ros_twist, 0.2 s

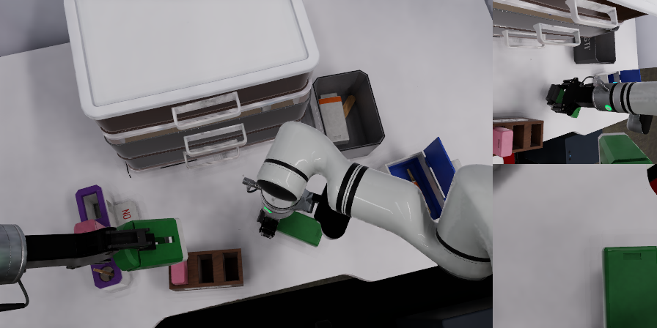R 314 -57 54, 0 0 -100, -83 56 0, 44. L 261 138 364, -1 -71 -71, -1 -71 71, 33. Camera 159 27 978, 27 -6 -96, -21 -98 0

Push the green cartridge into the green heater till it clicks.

right_twist: {linear: {x: 0.000, y: -0.001, z: 0.016}, angular: {x: 0.00, y: 0.00, z: 0.00}}
right_gripper: {position: 0.000}
left_twist: {linear: {x: 0.000, y: 0.000, z: 0.000}, angular: {x: 0.00, y: 0.00, z: 0.00}}
left_gripper: {position: 0.000}
